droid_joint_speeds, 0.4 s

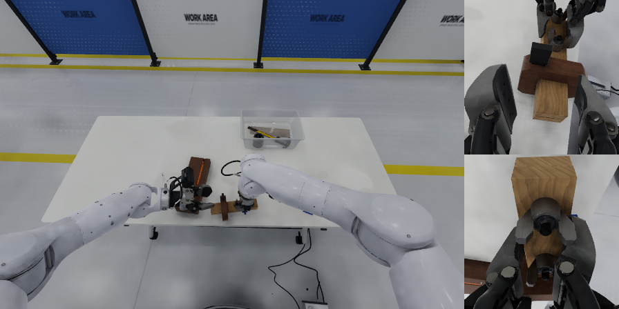R joints -6 -79 -11 -67 154 36 -60, 441 -18 65, 2 9 -100, -99 -14 -3, 37. L joints 21 -46 11 -67 35 -44 28, 444 103 116, 16 -95 -28, -95 -23 23, 55. Camera 174 14 808, 56 2 -83, 3 -100 -1

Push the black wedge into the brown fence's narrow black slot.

[-0.08, 0.38, 0.01, -0.80, -0.62, -0.83, 0.11, 1.00, -0.16, 0.13, 0.10, -0.24, -1.08, -0.02, -0.91, 0.53]
